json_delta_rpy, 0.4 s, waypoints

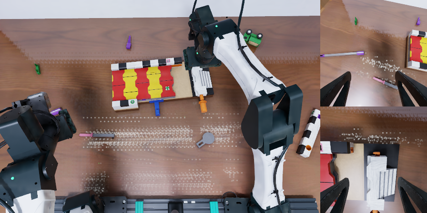R 478 -86 102, 25 6 -97, 14 -99 -3, 71. L 245 337 212, 69 25 -68, 33 -94 -1, 68. Camera 54 30 794, 35 2 -93, 0 -100 -2

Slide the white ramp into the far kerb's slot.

{"right": {"position": {"x": 9.3, "y": -3.9, "z": -31.3}, "rotation": {"roll": -1.2, "pitch": -0.1, "yaw": -1.8}}, "left": {"rotation": {"roll": -0.1, "pitch": 0.0, "yaw": 0.0}}}
